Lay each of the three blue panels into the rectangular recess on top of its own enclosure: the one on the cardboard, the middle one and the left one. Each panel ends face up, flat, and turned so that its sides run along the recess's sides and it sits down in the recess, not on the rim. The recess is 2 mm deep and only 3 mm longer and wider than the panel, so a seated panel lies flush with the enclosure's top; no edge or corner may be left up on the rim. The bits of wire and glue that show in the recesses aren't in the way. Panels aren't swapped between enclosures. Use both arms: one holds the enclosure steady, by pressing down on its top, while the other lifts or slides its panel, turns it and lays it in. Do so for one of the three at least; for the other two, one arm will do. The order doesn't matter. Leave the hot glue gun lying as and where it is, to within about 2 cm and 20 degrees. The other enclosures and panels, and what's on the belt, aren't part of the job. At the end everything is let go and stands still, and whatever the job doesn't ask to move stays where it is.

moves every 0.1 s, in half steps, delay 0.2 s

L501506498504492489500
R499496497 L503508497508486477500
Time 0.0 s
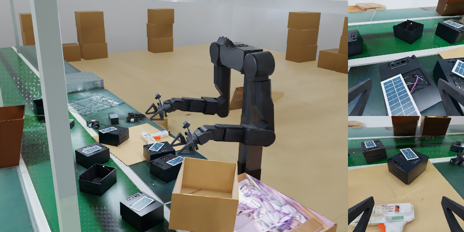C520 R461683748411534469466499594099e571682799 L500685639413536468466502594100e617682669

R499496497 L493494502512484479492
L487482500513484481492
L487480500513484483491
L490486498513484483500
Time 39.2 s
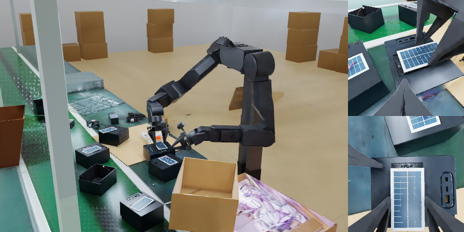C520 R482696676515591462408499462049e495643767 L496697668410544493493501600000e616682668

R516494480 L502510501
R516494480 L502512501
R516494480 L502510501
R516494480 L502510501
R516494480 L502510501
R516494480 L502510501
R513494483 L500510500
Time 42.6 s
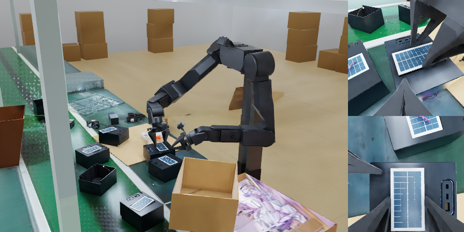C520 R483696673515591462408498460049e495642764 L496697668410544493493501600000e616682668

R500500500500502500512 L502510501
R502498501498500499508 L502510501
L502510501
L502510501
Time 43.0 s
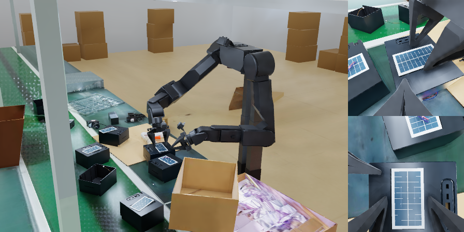C520 R483697673515591462408499461059e495642764 L496697668410544493493501600000e616682668

L500510500
L500510500
L502510501
L502512501
L502510501
L502510501
L502510501
L502510501
L502510501
R488478509498514499500 L504486499501500498514
R479456516494530498500 L505460498501500498506
R459458532491530497500 L516448491500500500525
R442474547492526499500 L523440483500500506519
R439488546496526501500 L527444478499500508514
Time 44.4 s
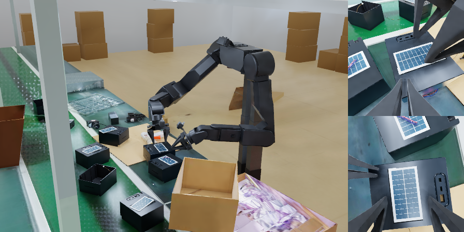C520 R481692674511590458404499472059e496644768 L497696668412548493493501600010e616681667

R442492549494524498500 L536458471498498506531
R442494547494524498500 L539460470498498506530
R437494549494524500500 L538460471498498506518
R435494551494526500505 L539458470499498504532
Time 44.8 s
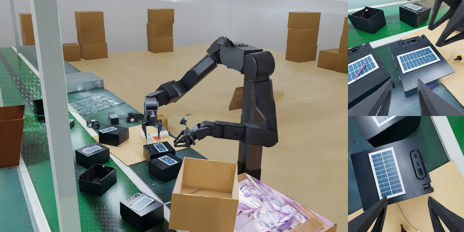C520 R471690683504589454401499489059e496645777 L501690666412547494494500600045e620680665

R434496552496526501505 L539458470499498504530
R439496550496524501500 L537456469498498506518
R436496553496526501500 L525468479498498506500
R433498556496528501500 L513474488498498506500
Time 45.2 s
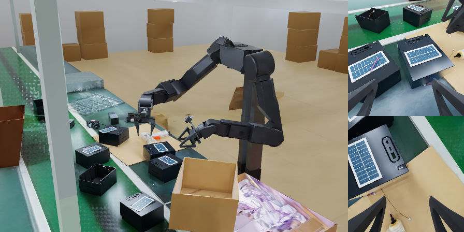C520 R460689691497587450400499505063e496645784 L507686662412547494493500600083e626679663

R435500555496526499500 L507480494
R432502558496526499500 L507480494
R429502559496528501500 L507480494
R431500560497528501500 L507482494
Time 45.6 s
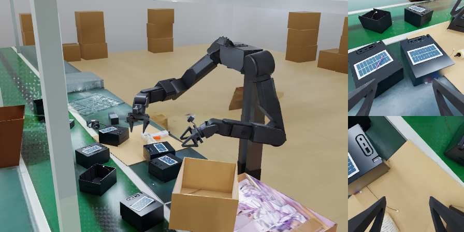C520 R449688698489584448402500520063e496645789 L509685661412547494493500600084e628678662

R430502562497528501505 L504486495
R431502560497528501505 L504490495
R433502561497526501500 L504490495
R430502562497528501500 L504490495
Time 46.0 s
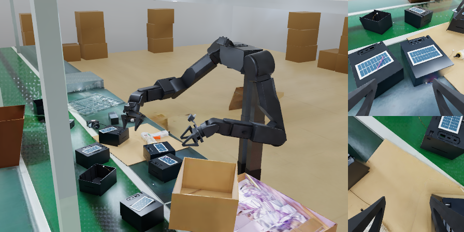C520 R438688707479582447407500536066e496644793 L509684661411546494493500600084e628678662

R426502562497530501500e500498506 L504490495
R432500558497528503500e499498504 L504490495
R435502551495528502500 L502492494
R440508548497526503500 L501494496
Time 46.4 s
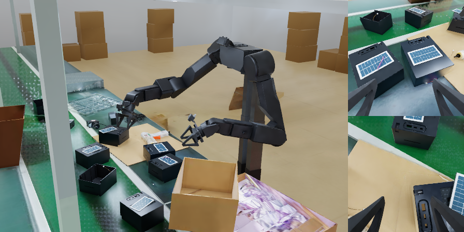C520 R426689717470581450414500552067e497644795 L509684660411546493493500600084e628678662

R439506550497526501500 L501496498
R456494533497516501500 L501496498
R459490525499514504500
R459490523499514504500
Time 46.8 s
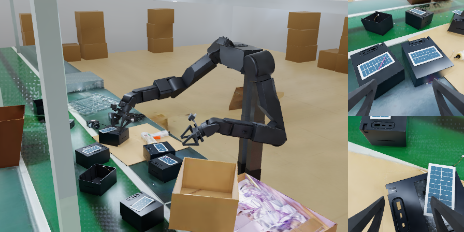C520 R418692724462580453423501564067e496644795 L510683660411545493492500600084e628678662

R463494525497514501500
R467492520497512503500
R471492515499510504500
R474492512499508502500
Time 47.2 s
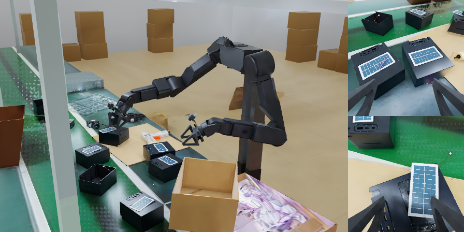C520 R413693728457578455428501570067e496643795 L510683660411545493492500600084e629678662

R475488510497508501500
R476488508497508501500
R476490506497506501500
R480490503
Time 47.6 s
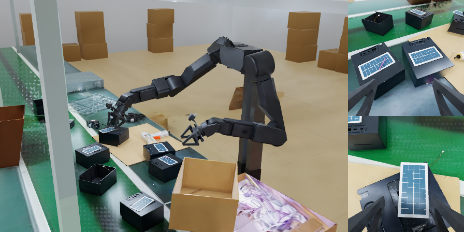C520 R410693731455578457432500573067e495642795 L510683660411545493492500600084e629678662

R486488497
R490486492
R493486491
R493486491
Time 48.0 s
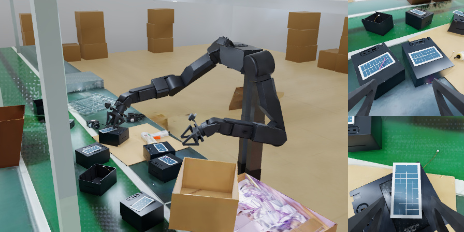C520 R408694733454578458433500574067e494641794 L510683660411545493492500600084e629678662

R491486490
R491486490
R493486491
R493488491
R491486490
R493486491
R491486490
R491486490
R493486491
R493488491
R491486490
R491486490
R493486491
R493486491
R491486490
R491486490
R493486491
R493486491
R491486490
R491486490
R493486491
R488488485499502504500
R486488480498504506500
R489490477
R494494476
R493496485
R493496489
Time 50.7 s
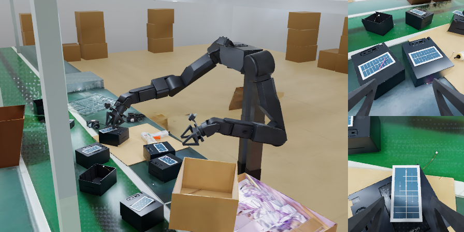C520 R407694732452577458434499575067e494641794 L510683660411545493492500600084e629678662

R493498489
R494498487
R495498485
R494498483
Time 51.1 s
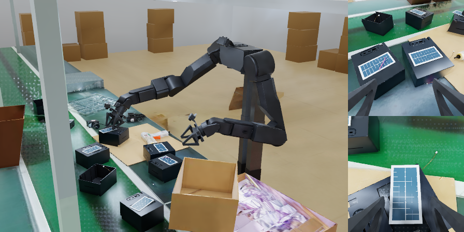C520 R407695733451577459435500576067e494641793 L510683660411545493492500600084e629678662

R494498483
R495498485
R497498486
R497496486
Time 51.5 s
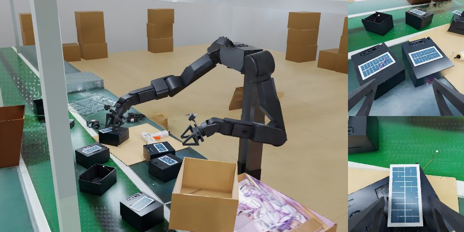C520 R406696732451577458435500576067e494641792 L510683660411545493492500600084e629678662

R497494484
R497494486
R497496486
R497496484
R497496484
R497494484
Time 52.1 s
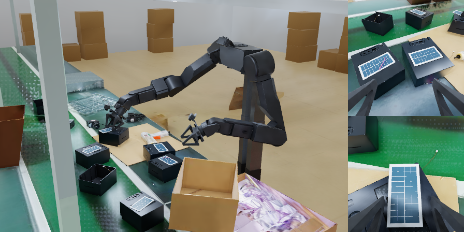C520 R406697733451576458435500576067e494641792 L510683660411545493492500600084e629678662

R497496484
R497494486
R497496486
R499496485
R499496485
R499494485
R499494485
R497494484
R497494484
R499494485
R499494485
R497494484
R499496485
R499496485
R499494485
R499494485
R497494484
R497494484
R499490485
R499484485
R497480484
R497476486
R496476488502498505500
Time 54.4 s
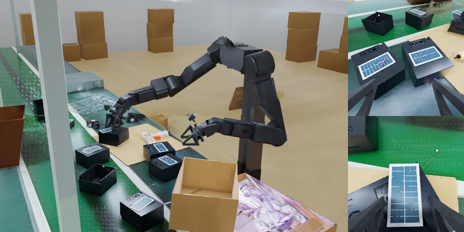C520 R406697732451577459435500576067e494641792 L510683660411545493492500600084e629678662

R495476490505498510500
R496486492504498508500
R501502496
R501514504
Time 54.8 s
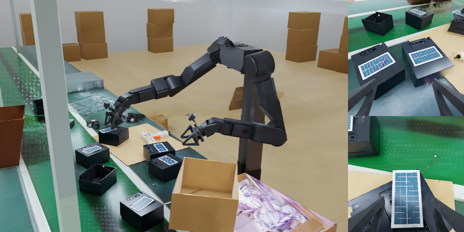C520 R405693730449576459435497576067e494641792 L510683660411545493492500600084e629678662

R501516504
R501516503
R501516503
R501516503
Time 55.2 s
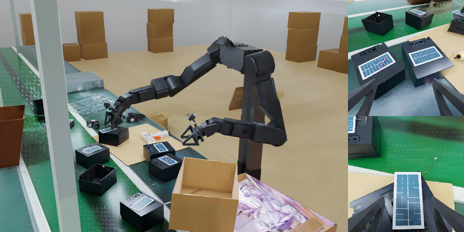C520 R405693730448575459435496575067e494641792 L510683660411545493492500600084e629678662

R502516501
R503518499
R503516497
R504512495
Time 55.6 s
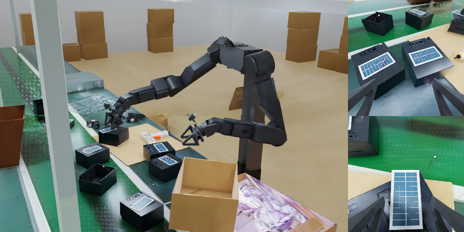C520 R405694731448575459435496576067e494641792 L510683660411545493492500600084e629678662

R503508491
R503508491
R503508491
R504506489
R504506489
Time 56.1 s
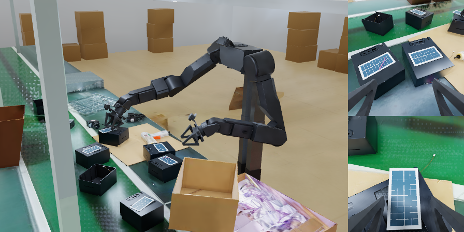C520 R405695732448575460435496576067e494641792 L510683660411545493492500600084e629678662

R504506489
R504506489
R504506489
R504506489
R504504489
R501500492
hold
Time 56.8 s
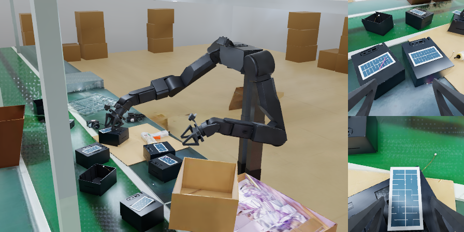C520 R406696731448576460435496576067e494641791 L510683660411545493492500600084e629678662

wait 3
R498492499
R498486499
R499486497
R497482501
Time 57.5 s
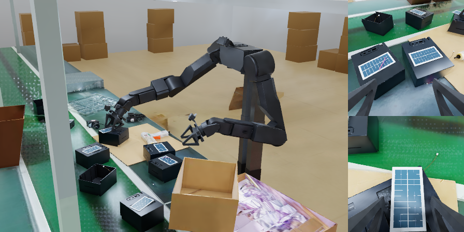C520 R406697731449576460435496575067e494641791 L510683660411545493492500600084e629678662

R497476501
R495476502
R493480506492502497500
R495484509488502491500
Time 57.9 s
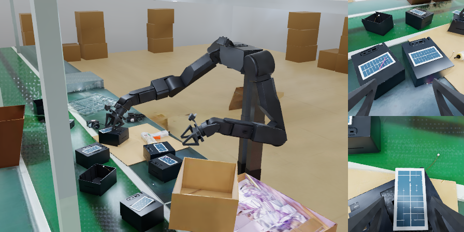C520 R406695730450577460434495575067e494641791 L510683660411545493492500600084e629678662

R491490514491502495500
R485490518496506499500
R486492514
R487492512
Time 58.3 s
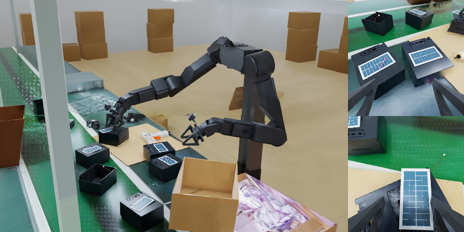C520 R408695728453577457432501574067e494641791 L510683660411545493492500600084e629678662

R487494512
R488494509
R489494507
R490494503
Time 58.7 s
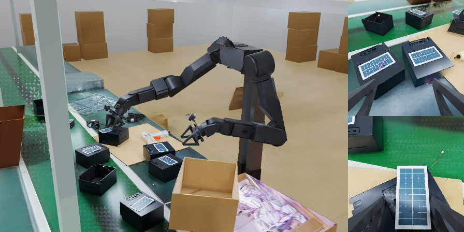C520 R407697730453577457434501575067e494641791 L510683660411545493492500600084e629678662

R493498502
R495500502
R496500501
R496500501
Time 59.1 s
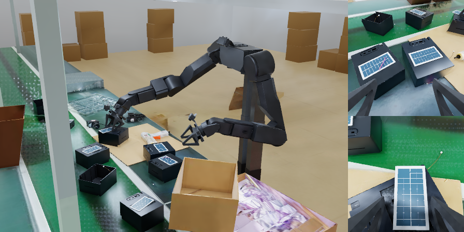C520 R406697730452577457434501575067e493640791 L510683660411545493492500600084e629678662

hold
hold
R500500500
hold
